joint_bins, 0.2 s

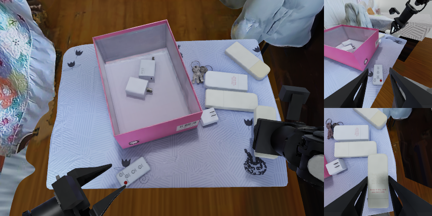R joints -15 -54 65 99 -94 -3 -53, 434 -286 57, 47 -15 -87, -30 -95 0, 49. L joints -9 39 -38 -92 17 -10 24, 379 72 90, 43 -83 -35, -89 -46 0, 50. Torso joints -163. Base. Camera 320 -25 551, 39 -5 -92, -16 -99 -1

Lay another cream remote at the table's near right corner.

131 127 130 127 128 129 130 17 128 128 128 128 128 128 128 147 128 128 128 128
